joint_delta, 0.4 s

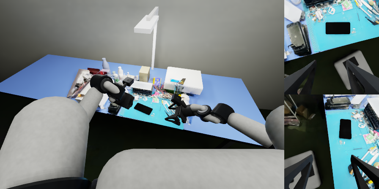R joints 4 63 -24 -130 20 22 -34, 430 -82 135, 28 73 -62, 93 -37 0, 78. L joints -1 34 -8 -135 54 89 20, 464 148 187, 39 -21 -90, -47 -88 0, 61. Torso joints 675. Base. Camera 63 60 667, 69 1 -72, 0 -100 -1

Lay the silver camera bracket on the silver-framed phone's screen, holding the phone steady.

R500500500500500500500501 L500500500500500500500502 B519492503
